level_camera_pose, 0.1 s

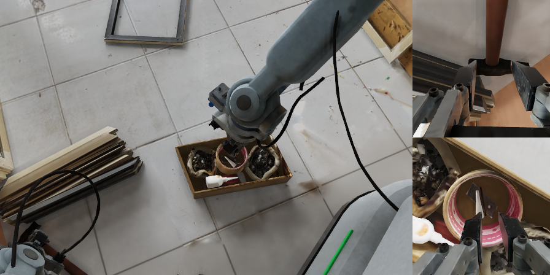R 77 803 284, -2 100 2, 72 0 69, 19. L -419 817 56, -37 90 25, -56 0 -83, 36. Camera 864, 0 93 38, 100 0 0
R519701321498600502572500569019 L395704264463590525444500417036

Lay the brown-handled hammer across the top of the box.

R523693322495600505571500571020 L395707264463590525444500417036
